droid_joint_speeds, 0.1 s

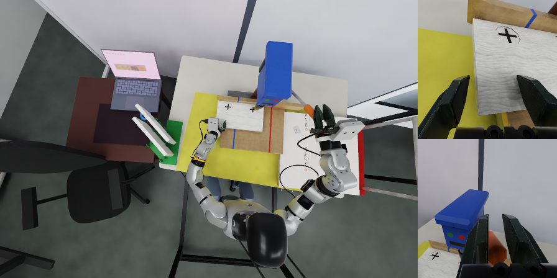R joints -119 -48 22 35 61 68 -13, 430 -133 453, 98 20 -5, 21 -98 8, 17. L joints -58 50 -21 17 -81 46 20, 443 164 113, 83 -23 -52, -11 -96 25, 59. Camera 234 196 884, 13 2 -99, 12 -99 0

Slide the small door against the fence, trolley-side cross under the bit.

[0.00, 0.00, 0.00, 0.00, 0.00, 0.00, 0.00, 0.80, -0.05, -0.05, -0.05, 0.05, 0.02, -0.01, 0.01, 0.26]
